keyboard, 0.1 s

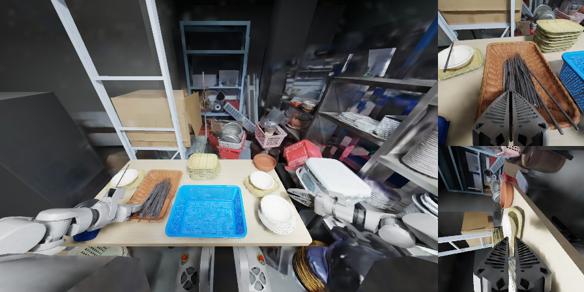R 399 589 430, -63 35 69, 23 94 -27, 14. L -414 615 367, 8 77 63, 99 1 -13, 5. Base. Camera 683, 0 55 84, 100 0 0

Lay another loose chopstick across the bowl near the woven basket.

R> z2 L> d1 r9 s2 i2 x5
